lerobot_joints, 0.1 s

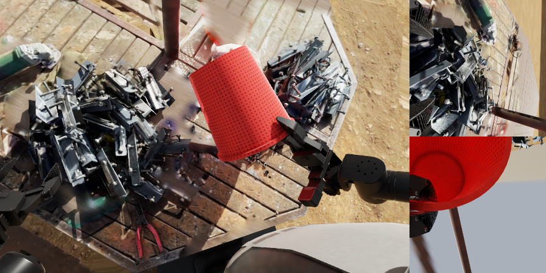R joints -1 -60 66 -98 48 5 -68, 312 -162 262, 73 60 32, -16 -30 94, 12. L joints 15 9 42 -111 -14 28 -68, 380 443 197, 75 -31 -58, -39 -92 0, 92. Camera 193 156 859, 20 -19 -96, -28 -95 13
{"right_j1.pos": -1.4, "right_j2.pos": -59.8, "right_j3.pos": 66.4, "right_j4.pos": -98.1, "right_j5.pos": 47.9, "right_j6.pos": 5.5, "right_j7.pos": -67.8, "right_grip.pos": 12, "left_j1.pos": 15.0, "left_j2.pos": 8.9, "left_j3.pos": 41.9, "left_j4.pos": -111.1, "left_j5.pos": -14.2, "left_j6.pos": 28.5, "left_j7.pos": -68.2, "left_grip.pos": 100}

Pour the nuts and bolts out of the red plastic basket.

{"right_j1.pos": -1.6, "right_j2.pos": -59.2, "right_j3.pos": 66.4, "right_j4.pos": -97.0, "right_j5.pos": 48.4, "right_j6.pos": 5.5, "right_j7.pos": -68.5, "right_grip.pos": 0, "left_j1.pos": 15.0, "left_j2.pos": 8.9, "left_j3.pos": 41.9, "left_j4.pos": -111.1, "left_j5.pos": -14.2, "left_j6.pos": 28.5, "left_j7.pos": -68.2, "left_grip.pos": 100}
